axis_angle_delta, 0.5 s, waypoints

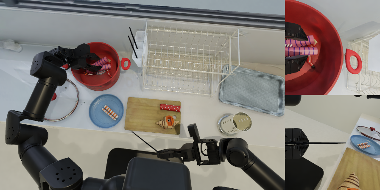R 144 -50 86, -19 83 -52, 42 -41 -81, 5. L 569 333 113, 36 -42 -83, -92 -33 -23, 39. Camera 147 35 1019, 29 4 -96, 13 -99 0

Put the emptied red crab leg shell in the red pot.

right position: 0.0 0.0 0.0; rotation: -0.31 -0.74 -0.60 0.1; gripper: 0.0
left position: -1.1 -0.1 5.4; rotation: 0.42 -0.81 -0.42 0.4; gripper: 4.7
